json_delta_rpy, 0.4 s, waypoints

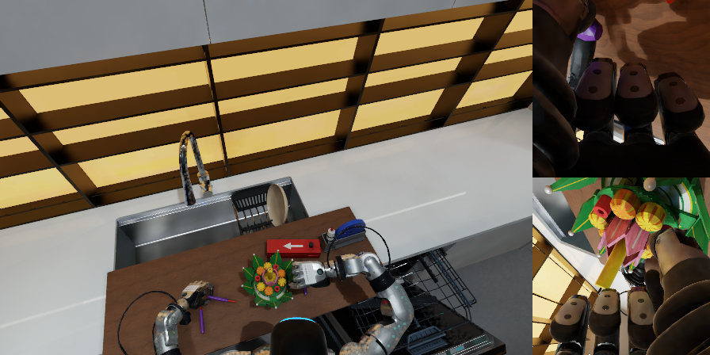R 229 -24 185, 8 36 -93, 31 -90 -32, 24, tips 13 -88 144, 10 -123 142, 12 -90 92, 28 -90 92, 44 -95 87. L 221 264 34, -10 -55 -83, 99 -16 -2, 9, tips -5 101 132, -7 122 131, 0 97 84, 14 99 85, 28 102 82. Camera -56 61 1038, 63 1 -78, 1 -100 -1

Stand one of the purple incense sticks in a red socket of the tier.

{"right": {"position": {"x": 0.5, "y": -11.7, "z": -1.3}, "rotation": {"roll": 0.2, "pitch": 8.8, "yaw": 0.0}, "grip": 0.32, "thumb": {"thumb_x": 0.2, "thumb_y": -0.6, "thumb_z": -0.3}, "index": {"index_x": 0.1, "index_y": 0.8, "index_z": -0.3}, "middle": {"middle_x": 0.0, "middle_y": 0.0, "middle_z": -0.1}}, "left": {"position": {"x": 0.2, "y": -0.1, "z": 12.3}, "rotation": {"roll": -0.2, "pitch": -0.6, "yaw": -0.1}, "grip": 0.00, "thumb": {"thumb_x": 0.0, "thumb_y": -0.1, "thumb_z": 0.0}}}
